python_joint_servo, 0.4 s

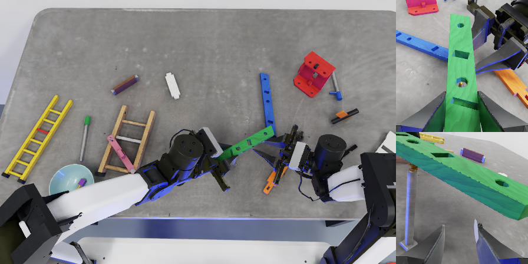R joints 1 106 24 60 -62 -33, 321 -144 73, 40 89 -21, 91 -37 19, 26. L joints -51 93 47 17 8 7, 279 -62 129, 44 -75 -49, -86 -50 -1, 26. Camera 13 15 839, 41 1 -91, 2 -100 0
right.servo_j([0.023, 1.854, 0.422, 1.045, -1.082, -0.570])
right.gripper.move(0.026)
left.servo_j([-0.886, 1.620, 0.825, 0.301, 0.132, 0.116])
left.gripper.move(0.026)

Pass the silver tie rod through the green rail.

left.servo_j([-0.882, 1.647, 0.806, 0.346, 0.134, 0.115])
left.gripper.move(0.000)
